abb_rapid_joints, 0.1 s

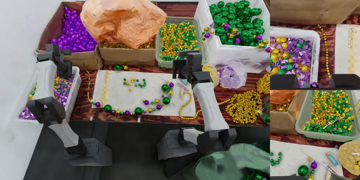R joints -1 71 71 -42 1 0, 331 -310 233, 75 -2 -66, -3 -100 1, 73. L joints 6 110 111 -70 4 11, 397 343 181, 35 -4 -93, -10 -100 0, 15. Camera -124 -19 958, 46 -3 -89, -10 -100 -2
T_ROB_R: MoveAbsJ [-0.7,71.0,71.4,-41.9,0.8,0.4], vmax, fine, tool0;
T_ROB_R: g_MoveTo 72.9;
T_ROB_L: MoveAbsJ [5.7,110.2,110.7,-70.2,4.1,10.7], vmax, fine, tool0;
T_ROB_L: g_MoveTo 15.0;

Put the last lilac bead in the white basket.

T_ROB_L: MoveAbsJ [16.2,114.7,114.4,-69.6,6.5,16.0], vmax, fine, tool0;
T_ROB_L: g_MoveTo 0.0;
